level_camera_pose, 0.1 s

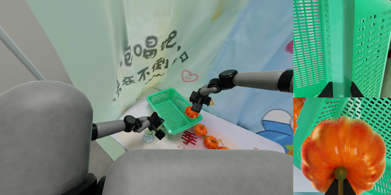R 302 499 396, -1 100 0, -84 -1 54, 4. L 103 579 347, 73 57 36, -52 82 -25, 15. Base. Camera 686, 1 72 69, 100 -1 0
R575625349499600500416499554004 L526645337573557536448582475015 B500500500

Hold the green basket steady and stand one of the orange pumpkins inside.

R572626351499600501414499551000 L526645337573558536448582475004
